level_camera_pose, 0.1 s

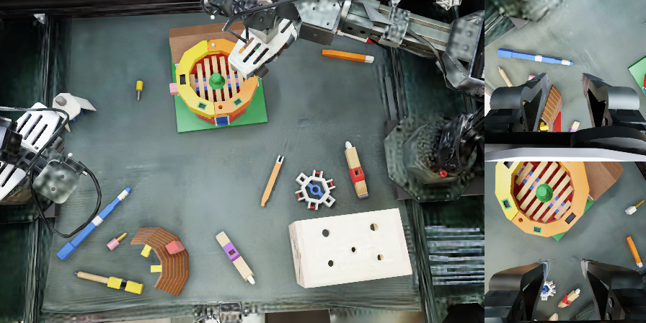R 48 679 345, 1 100 2, 65 -3 76, 39. L -325 654 151, 4 100 2, 53 -4 85, 38. Camera 901, 0 97 23, 100 0 0
R512670336501600502565497576039 L419664288504600502553496585038

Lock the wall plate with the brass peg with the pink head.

R519667329503600502556497583039 L420666286503600503563496577039
